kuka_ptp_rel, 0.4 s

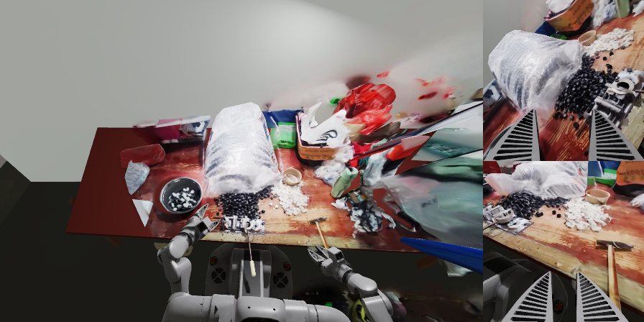R joints -151 -40 45 -143 42 -36 22, 356 -299 86, 67 36 -65, 48 -88 0, 37. L joints 108 0 -16 -154 48 30 -77, 465 219 187, 78 -32 -53, -59 -65 -48, 86. Camera -95 59 1326, 62 2 -78, 7 -100 2

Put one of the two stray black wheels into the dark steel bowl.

R: PTP_REL {A1 5.82, A2 1.69, A3 0.62, A4 5.96, A5 3.58, A6 -3.14, A7 -4.88}
R: GRIP(52.1)
L: PTP_REL {A1 -9.88, A2 5.17, A3 2.34, A4 9.01, A5 -7.87, A6 16.07, A7 -0.94}
L: GRIP(72.2)
